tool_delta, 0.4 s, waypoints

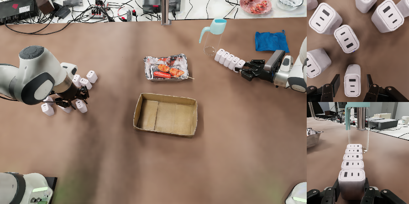R 400 754 586, -68 39 63, 68 0 73, 44. L -386 739 383, 1 100 0, 88 0 47, 54. Camera 782, -5 89 46, 100 5 0

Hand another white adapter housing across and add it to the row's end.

R500499499499500500520 L499500498500500501448
